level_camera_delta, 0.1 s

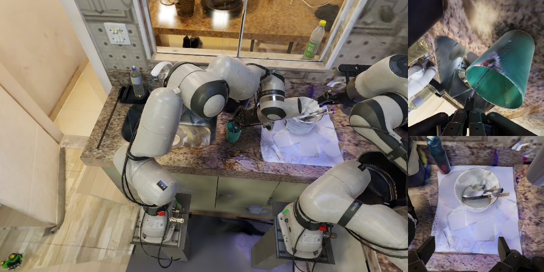R 499 677 617, 4 89 45, 100 0 -9, 89. L 129 915 734, -72 63 28, 14 53 -83, 2. Camera 1241, -1 82 57, 100 1 0

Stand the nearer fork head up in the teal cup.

R500500500500500500501 L499509498497501502498
